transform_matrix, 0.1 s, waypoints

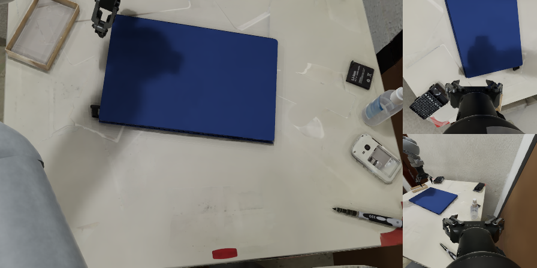R 301 -329 158, 78 25 -58, 29 -96 -2, 102. L 594 216 54, 5 10 -99, -93 37 -1, 94. Camera 99 195 858, 30 -16 -94, -7 -99 15
right matrix: 0.557 0.291 0.778 0.301 0.151 -0.957 0.250 -0.329 0.817 -0.022 -0.577 0.158; gripper: 0.102
left matrix: -0.365 -0.930 0.045 0.594 -0.925 0.367 0.097 0.216 -0.107 -0.007 -0.994 0.054; gripper: 0.094

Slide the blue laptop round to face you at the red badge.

left matrix: -0.370 -0.928 0.044 0.594 -0.922 0.373 0.103 0.218 -0.112 -0.002 -0.994 0.053; gripper: 0.092
